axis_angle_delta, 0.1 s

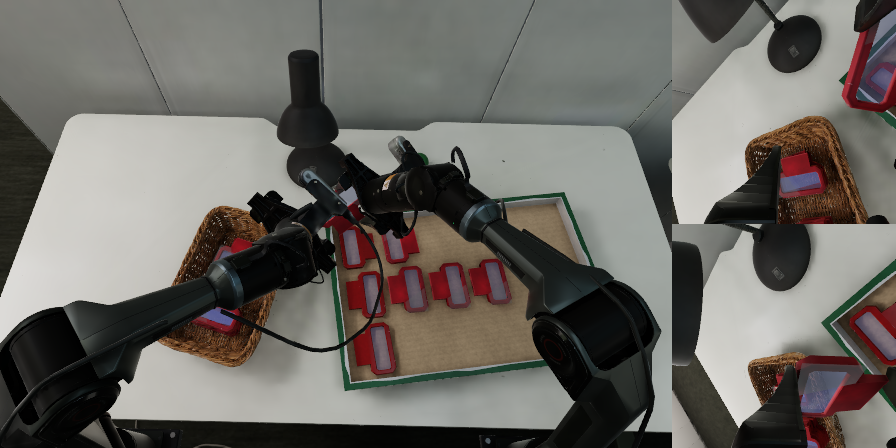R 408 -35 193, 35 45 -82, -55 -61 -57, 70. L 351 69 208, 61 7 -79, -50 -73 -46, 89. Camera 0 0 889, 46 0 -89, 2 -100 1

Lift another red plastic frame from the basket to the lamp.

right position: 1.9 -7.1 -3.5; rotation: -0.71 -0.01 0.70 26.3; gripper: 5.9
left position: 0.6 3.0 -3.0; rotation: -0.38 0.17 0.91 30.8; gripper: 9.0
